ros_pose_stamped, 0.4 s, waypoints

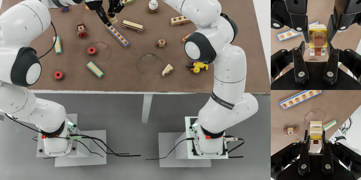R 490 104 229, -35 37 -86, -90 -38 20, 31. L 474 126 186, -11 -37 -92, -90 -35 25, 53. Camera -275 -21 1153, 36 0 -93, 1 -100 0
right_pose: {position: {x: 0.4903, y: 0.1041, z: 0.2294}, orientation: {x: -0.789, y: 0.554, z: 0.260, w: 0.053}}
right_gripper: {position: 0.0306}
left_pose: {position: {x: 0.4743, y: 0.1261, z: 0.1861}, orientation: {x: 0.820, y: -0.538, z: 0.057, w: 0.189}}
left_gripper: {position: 0.0527}

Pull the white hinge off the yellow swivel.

right_pose: {position: {x: 0.4984, y: 0.0873, z: 0.2225}, orientation: {x: -0.785, y: 0.517, z: 0.319, w: 0.119}}
right_gripper: {position: 0.0000}
left_pose: {position: {x: 0.4787, y: 0.1157, z: 0.1839}, orientation: {x: 0.827, y: -0.501, z: 0.151, w: 0.204}}
left_gripper: {position: 0.0526}
